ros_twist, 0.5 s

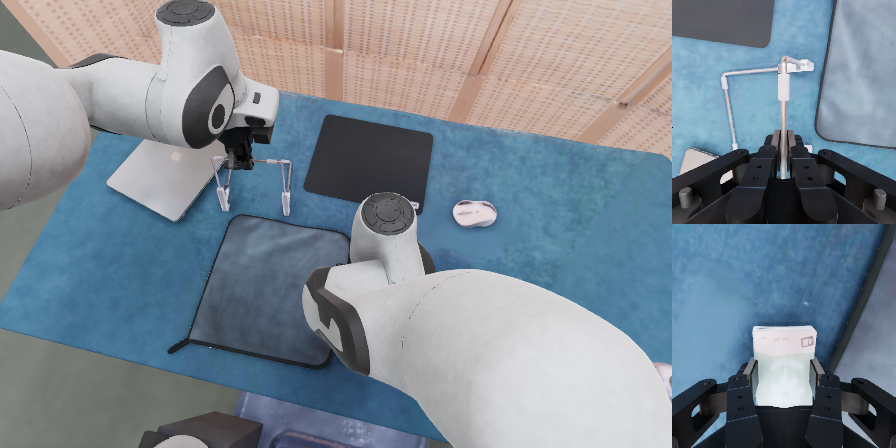R 436 -8 26, 0 0 -100, -34 94 0, 42. L 582 281 152, -1 0 -100, -99 -12 1, 5. Camera 228 12 786, 38 9 -92, 23 -97 0

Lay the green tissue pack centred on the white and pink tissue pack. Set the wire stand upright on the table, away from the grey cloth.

right_twist: {linear: {x: -0.002, y: -0.039, z: 0.100}, angular: {x: -0.01, y: 0.01, z: -0.02}}
right_gripper: {position: 0.012}
left_twist: {linear: {x: -0.064, y: 0.047, z: 0.114}, angular: {x: 0.00, y: 0.00, z: 0.00}}
left_gripper: {position: 0.000}
